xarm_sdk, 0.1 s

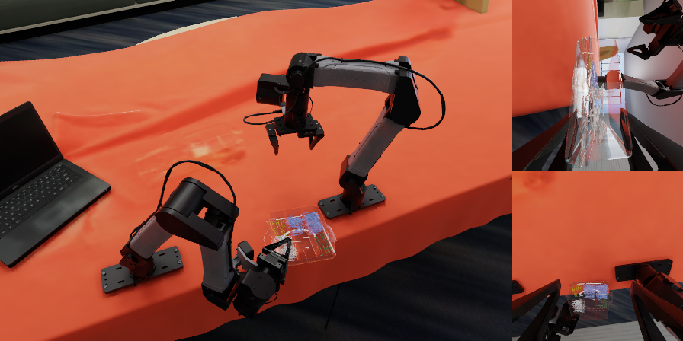R 115 -159 178, 2 -1 -100, -18 -98 1, 98. L -110 -38 56, 59 -81 -5, 2 -5 100, 57. Camera -594 234 872, 67 -27 -70, -37 -93 0
right.set_servo_cartesian([114.7, -158.6, 178.3, 179.5, -1.5, -10.2])
right.set_gripper_position(850)
left.set_servo_cartesian([-110.3, -37.9, 56.4, 93.1, -0.8, 36.1])
left.set_gripper_position(495)

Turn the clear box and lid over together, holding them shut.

right.set_servo_cartesian([114.8, -158.6, 178.3, 179.5, -1.5, -10.2])
left.set_servo_cartesian([-107.6, -36.0, 58.4, 92.7, -1.3, 37.1])
left.set_gripper_position(140)
